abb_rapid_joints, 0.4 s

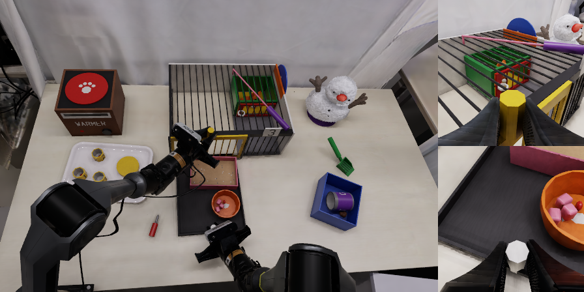R joints 79 108 -15 55 -48 -3, 185 -75 35, 69 33 -65, 44 -90 0, 17. L joints -40 120 -61 7 -44 -6, 432 -60 169, 73 -65 -18, -67 -75 0, 18. Camera 3 3 867, 48 -11 -87, -3 -99 10
T_ROB_R: MoveAbsJ [79.3,108.0,-14.9,54.9,-47.6,-2.7], vmax, fine, tool0;
T_ROB_R: g_MoveTo 17.2;
T_ROB_L: MoveAbsJ [-40.2,119.5,-61.4,6.5,-43.8,-6.3], vmax, fine, tool0;
T_ROB_L: g_MoveTo 17.8;

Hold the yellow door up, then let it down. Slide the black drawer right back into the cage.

T_ROB_R: g_MoveTo 9.0;
T_ROB_L: MoveAbsJ [-40.0,113.3,-63.3,8.0,-35.7,-8.0], vmax, fine, tool0;
T_ROB_L: g_MoveTo 10.3;
